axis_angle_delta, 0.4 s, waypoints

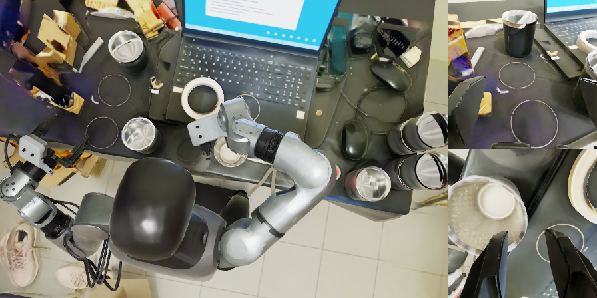R 230 -63 117, -4 6 -100, 89 46 -1, 29. L 153 285 135, 90 -33 -28, -33 -94 4, 82. Camera 90 -81 1007, 11 2 -99, 22 -98 0

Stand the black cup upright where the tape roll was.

right position: -0.4 0.4 -3.4; rotation: 0.44 0.88 0.16 0.6; gripper: 3.0
left position: 0.0 0.0 0.0
